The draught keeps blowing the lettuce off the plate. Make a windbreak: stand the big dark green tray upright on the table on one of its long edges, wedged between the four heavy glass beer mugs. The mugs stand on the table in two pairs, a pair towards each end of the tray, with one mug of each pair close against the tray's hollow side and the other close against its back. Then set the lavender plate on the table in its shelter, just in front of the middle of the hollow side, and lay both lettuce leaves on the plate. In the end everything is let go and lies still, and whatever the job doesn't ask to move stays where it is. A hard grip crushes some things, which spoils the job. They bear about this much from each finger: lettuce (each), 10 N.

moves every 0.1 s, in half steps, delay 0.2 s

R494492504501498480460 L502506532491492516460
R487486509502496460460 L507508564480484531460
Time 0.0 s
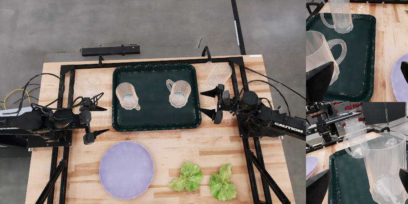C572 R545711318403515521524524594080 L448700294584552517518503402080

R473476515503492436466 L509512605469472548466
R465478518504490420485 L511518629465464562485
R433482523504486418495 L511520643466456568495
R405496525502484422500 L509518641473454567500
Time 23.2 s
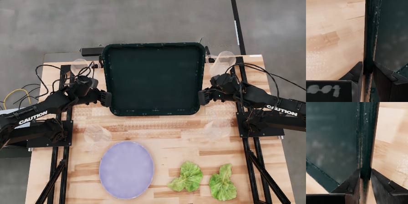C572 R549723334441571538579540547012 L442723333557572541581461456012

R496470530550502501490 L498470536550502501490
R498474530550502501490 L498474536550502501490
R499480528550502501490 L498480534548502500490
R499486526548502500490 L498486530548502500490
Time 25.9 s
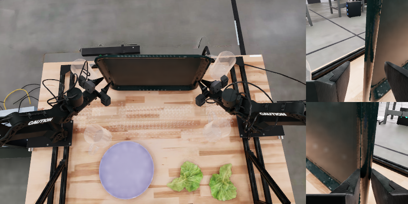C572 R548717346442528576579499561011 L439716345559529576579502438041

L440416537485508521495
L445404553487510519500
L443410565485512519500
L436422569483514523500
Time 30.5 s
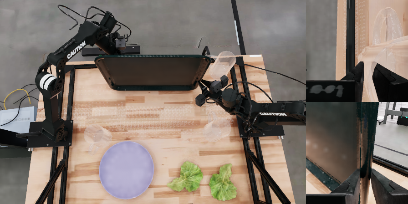C572 R548717346442528576579499561011 L456719376540592500504498400009

hold
hold
L502500498500502500526
L500502498500500500526
L500500500500500498520
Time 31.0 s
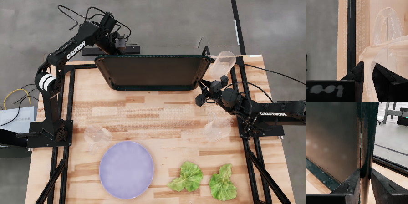C572 R548717346442528576579499561011 L456719376540592501504499400011

L498498502
hold
hold
hold
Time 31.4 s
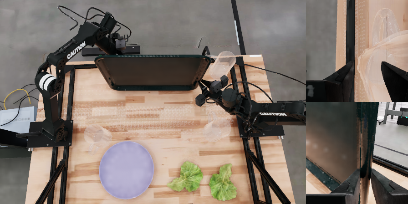C572 R548717346442528576579499561011 L457720376541591500504498400033

L486474501
L470452502
L445440509502498500500
L429444512500494500500
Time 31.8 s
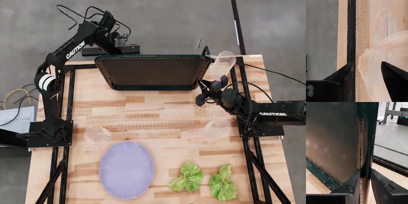C572 R548717346442528576579499561011 L455717376541591501504499400033

L400464527500486502500
L382478536500482502500
L386474506498474502500
L397458471498470502500
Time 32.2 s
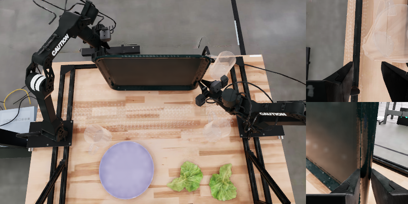C572 R548717346442528576579499561011 L439707380540591503511499401033

L450442425498472502500
L487434399500476502500
L512432384500478502500
L514434385500478500500
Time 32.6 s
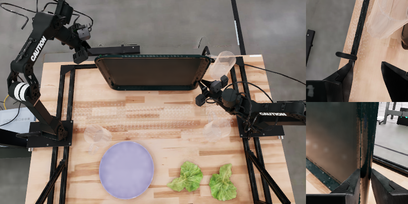C572 R548717346442528576579499561011 L423698372538592510529499404033

L514444383500478500500
L514450379500476500500
L515468373500476500500
L513482368500476500500
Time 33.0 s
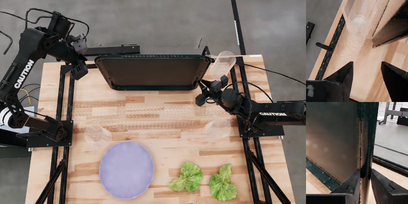C572 R548717346442528576579499561011 L426685349535592516543500410033

L513504368500478498500
L513518368500480498500
L513540374500482500500
L510552378500482500500
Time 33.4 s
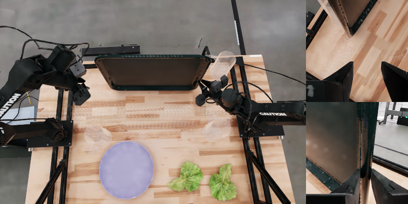C572 R548717346442528576579499561011 L429682322531592522556501417033

L510562382500484498500
L510566384502484498500
L510568388502484498500
L510568388502486498500
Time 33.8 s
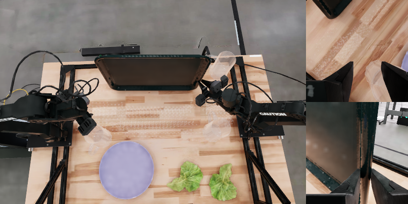C572 R548717346442528576579499561011 L431692298528592527565503424033

L509554412500488498500
L508540432500490498500
L504520466
L501508488
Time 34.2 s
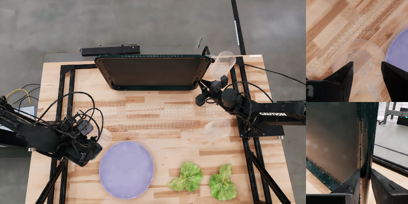C572 R548717346442528576579499561011 L433704279526591532572504431033

hold
hold
hold
L507504488
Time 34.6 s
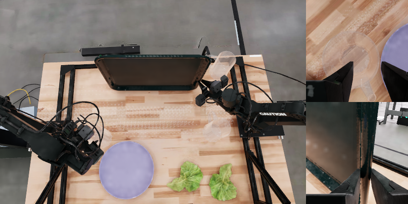C572 R548717346442528576579499561011 L434706276526591533573504432033

L515508479
L519522485
L518532497
L516542509
L515546515
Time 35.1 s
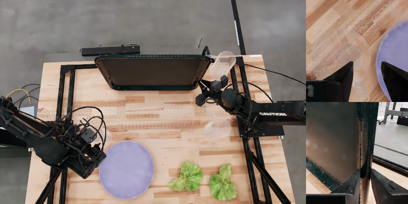C572 R548717346442528576579499561011 L436709274526591533573503432033

L515548517
L513546515
L506526508500500500467
L502510502500500500467
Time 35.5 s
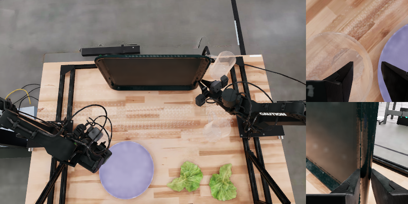C572 R548717346442528576579499561011 L439717276526591533573503432033

L500502500500500500479
L500502502500500502491
L500502500500500502491
L500502500500500500491
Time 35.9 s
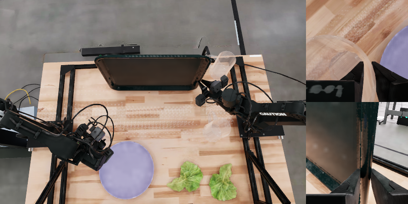C572 R548717346442528576579499561011 L440720277527591533573503432009

hold
hold
L502478506
L505456512
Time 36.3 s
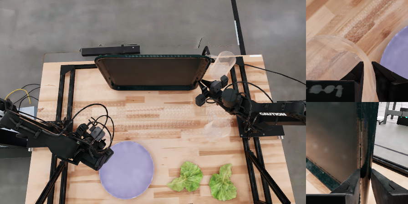C572 R548717346442528576579499561011 L440720277527591533573503432009

L528456543500504500491
L544472574500508500491
L557488595500510498491
L561494599500510498491
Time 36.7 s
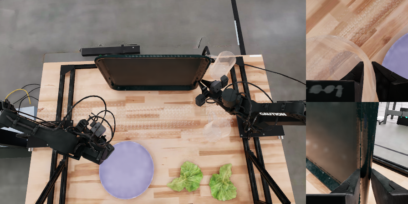C572 R548717346442528576579499561011 L443714283525591532573504431009

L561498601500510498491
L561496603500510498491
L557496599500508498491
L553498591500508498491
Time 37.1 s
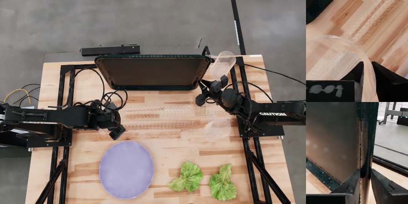C572 R548717346442528576579499561011 L454714302527592529567503426009

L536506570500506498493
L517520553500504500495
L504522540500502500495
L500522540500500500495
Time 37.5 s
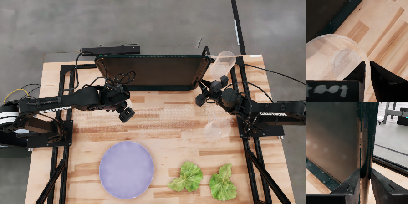C572 R548717346442528576579499561011 L463715318530591527564502423006

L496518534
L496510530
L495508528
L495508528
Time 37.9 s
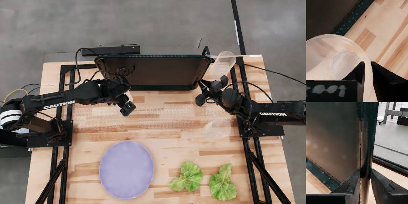C572 R548717346442528576579499561011 L464717325533591527563500423007

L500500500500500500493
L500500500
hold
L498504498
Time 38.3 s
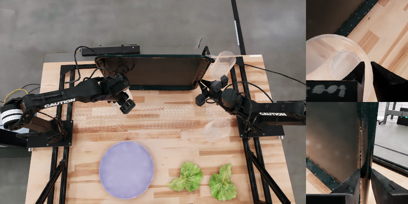C572 R548717346442528576579499561011 L463717327532591527564501423007

L498504500
L496504498
L496500502
L498496504
L499494510
L499494518
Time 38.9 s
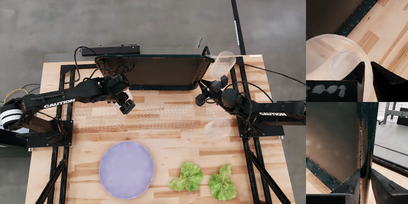C572 R548717346442528576579499561011 L463717327532591527563501423007

L499498522
L499496524
L501500522
L501502518
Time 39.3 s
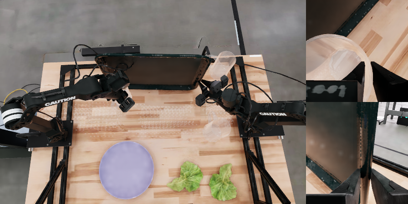C572 R548717346442528576579499561011 L462717329531591526563500422007

L501502510
L502498506
hold
hold
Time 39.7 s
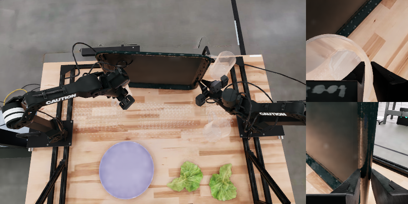C572 R548717346442528576579499561011 L462717331532591526563500422007

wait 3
R500502500500500500532 L500500502500500500528
R500504500500500500532 L500500502500500500528
R519492487500500500518 L488476493500500500522
R539484476498500496500 L479452481
R553462513489494483500 L471448448506514502500
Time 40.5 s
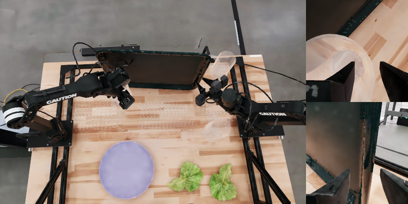C572 R548716346441527576579500561036 L462717332531591526563501423031

R561452553481486471500 L466460424512526505500
R566440576478480469500 L463494396518542509500
R570450582478480467500 L466520380522552509500
R586480577466470454500 L467536372523556511500
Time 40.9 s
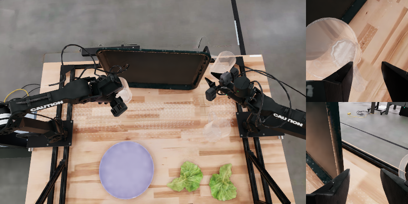C572 R559709351442542570576496565035 L456709320532591527553506416033

R599510567457458442500 L466534374523554511500
R600512571455456444500 L469534372524552509500
R590508575457456450500 L467536372526552509500
R567498568466468466500 L466534374525552511500
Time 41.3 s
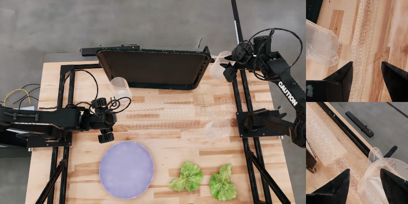C572 R577705366447574542556494582035 L450715295536589529517524404033

R549498551475474475500 L466532374525554511500
R523498527489488487500 L466532374527552511500
R508500508494498496500 L467534372528552509500
L469534372527552511500
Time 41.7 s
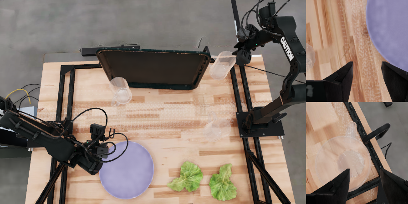C572 R589705378459590515537501593035 L443721271541586530479541411033

L469532372527550511500
L466530376529550512500
L466532378529548512500
L475526401524538509500
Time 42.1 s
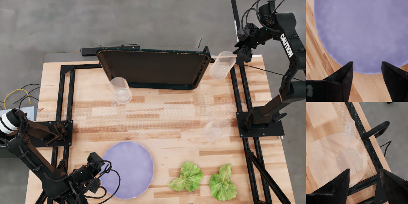C572 R590705379460591513537502593035 L437728246545583532447554434033

L482518425518530507500
L492508464508516504500
L497502488
hold
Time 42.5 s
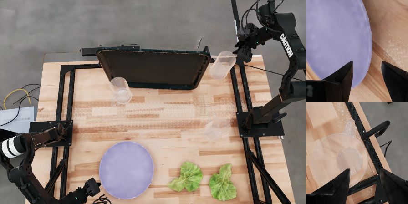C572 R590706379460591513537503593035 L433733228548581533431558458033

hold
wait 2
R492518506
R481538515
R477550515
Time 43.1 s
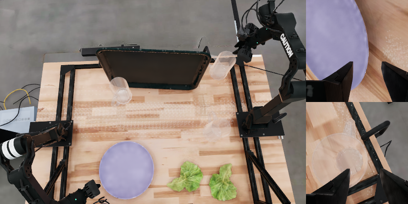C572 R590706379460591513537503593035 L433733227548581532429558459033

R477552513
R478552509
R480548507
R490528505500500500466
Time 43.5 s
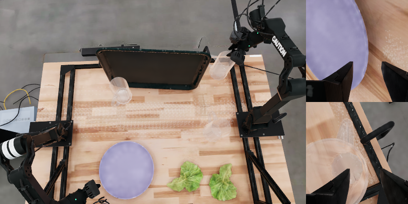C572 R585716381460591513536503593035 L433733227548582532429558459033

R496510502500500500466
R498500502502500500478
R500500500500500500491
R500500500500500500491
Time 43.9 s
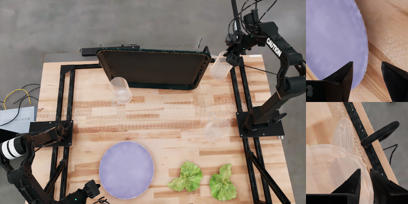C572 R583721381460591513536503593010 L433733227548582532429558459033

R500500502500500500491
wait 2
R494476500
R486450497
R450452493502490500491
R415464488502480500491
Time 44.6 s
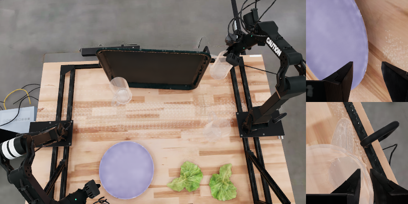C572 R583719382461591512536503593010 L433733227548582532429558459033

R388480490502474500491
R380482498502474500491
R378484506500476500491
R377484510500476500491
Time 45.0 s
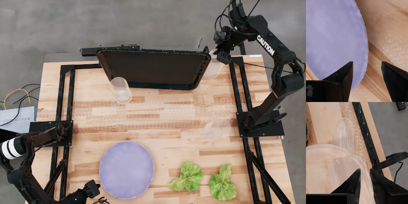C572 R566713380460592507523503597010 L433733227548582532429558459033

R378490500502474502491
R381498486502474502491
R409510483502480502491
R433512486502486502491
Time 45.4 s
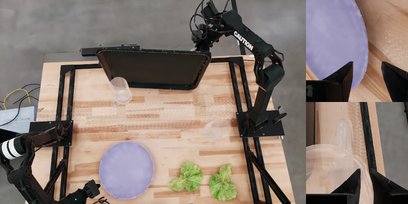C572 R541713381460592500506503600010 L433733227548582532429558459033

R466522494500494502491
R488528499
R500524500
R500512502
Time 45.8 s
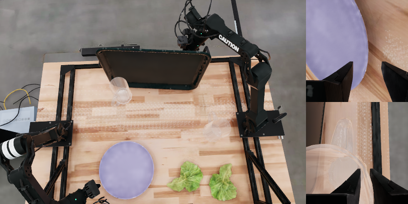C572 R530718378460592496497503600010 L433733227548582532429558459033

hold
hold
hold
hold
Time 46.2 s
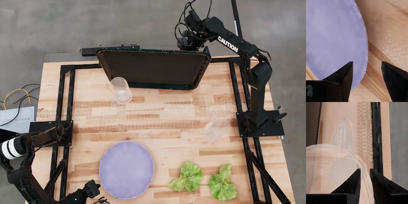C572 R530721378460591496498503600010 L433733227548582532429558459033

R500498498500500500525
R500498500502500500525
R498500500500500500520
hold
hold
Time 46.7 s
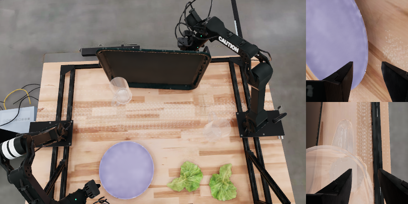C572 R530720378459591496498503600030 L433733227548582532429558459033

hold
hold
R516476501
R530452502
R556440507502498500500
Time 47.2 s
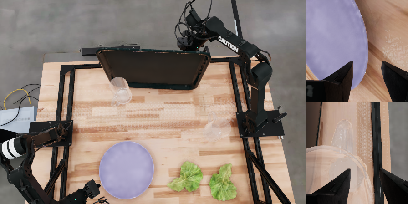C572 R530720378459591496498503600033 L433733227548582532429558459033

R578444510502492500500
R605468517500488500500
R625486522500484500500
R634498507500482498500
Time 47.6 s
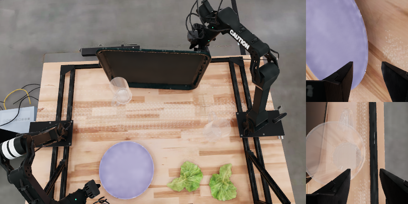C572 R542709380459591495495503600033 L433733227548582532429558459033

R635498491500480498500
R595500439500480500500
R558500395500484500500
R515502369500488500500
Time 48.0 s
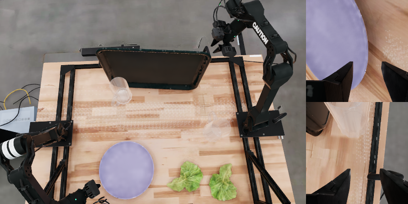C572 R568708380460591490482503598033 L433733227548582532429558459033

R493502365500490500500
R481502365500490500500
R479500365500492500500
R479500365500492500500
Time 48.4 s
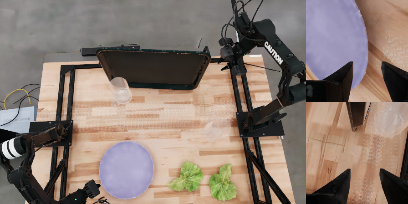C572 R571707354460591487474502596033 L433733227548582532429558459033

R481500365500492500500
R487500365500492500500
R491502363500492500500
R505500364500488500500
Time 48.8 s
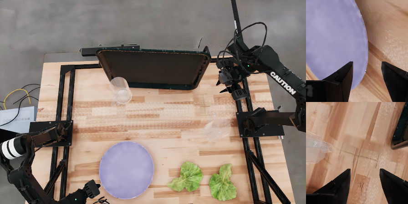C572 R567706330461591485468502595033 L433733227548582532429558459033

R515498363500484500500
R531498369500480502500
R541500372498476502500
R539498402498482502500
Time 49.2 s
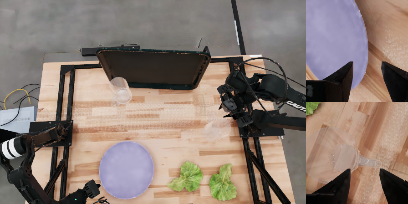C572 R568706300464592482459501591033 L433733227548582532429558459033

R534498426500484502500
R518498467
R505500488
hold
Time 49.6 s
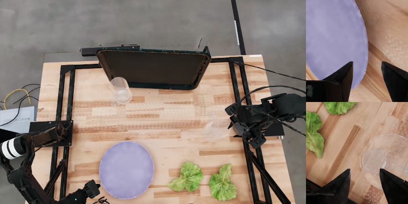C572 R575706282466591478449501586033 L433733227548582532429558459033

hold
hold
hold
R490516501
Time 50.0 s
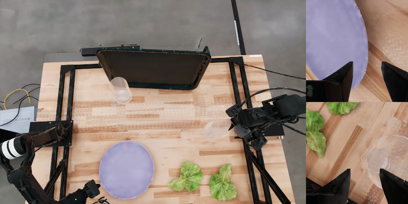C572 R576706281465591478448500585033 L433733227548582532429558459033

R480534503
R476548497
R479550489
R483550487
R483546489
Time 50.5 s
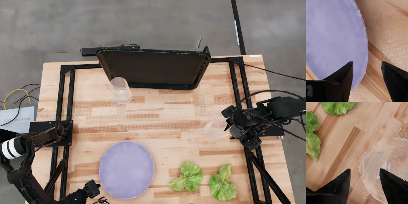C572 R572712280464590478447500585033 L433733227548582532429558459033

R488526493500500500467
R496510498500500498467
R500502500500500500479
R500502500500500500493
